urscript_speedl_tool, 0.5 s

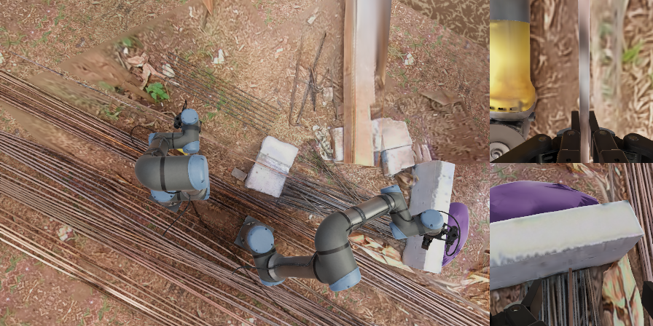R 1023 1328 -104, 55 79 -28, -45 0 -89, 88. L -96 1595 429, 4 100 -1, 42 -1 91, 9. Camera 1686, 11 98 17, 99 -11 0

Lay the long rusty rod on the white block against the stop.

speedl(in_tool([0.000, 0.000, 0.000, 0.00, 0.00, 0.00]), a=5) # right
rq_move(0) # right
speedl(in_tool([-0.019, -0.001, 0.009, 0.00, 0.00, 0.00]), a=5) # left
rq_move(255) # left
